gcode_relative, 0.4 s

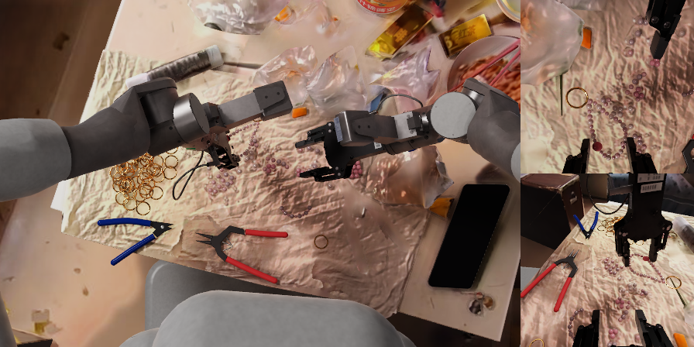R 341 -75 94, -12 83 -54, 99 13 -2, 42. L 372 52 62, 7 -26 -96, -95 -32 2, 44. Camera 102 3 1277, 18 0 -98, -2 -100 0

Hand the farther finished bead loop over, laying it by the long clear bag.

T1 G91 G1 X5.4 Y3.6 Z-0.7 A0.0 B0.0 C0.0 S42.3
T2 G91 G1 X-9.2 Y-6.5 Z2.1 A-0.5 B-0.2 C-16.7 S40.9
